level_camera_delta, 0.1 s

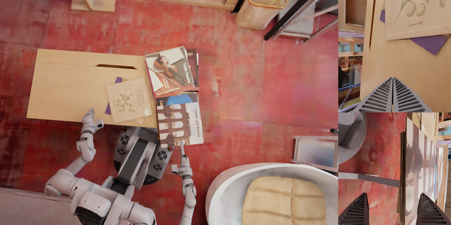R 90 1479 -86, -9 57 81, -6 -82 57, 106. L -569 1404 188, -18 64 75, 15 77 -62, 0. Camera 1520, 0 99 12, 100 0 0

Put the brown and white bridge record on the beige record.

R502497513519501502474 L500500500500500500500
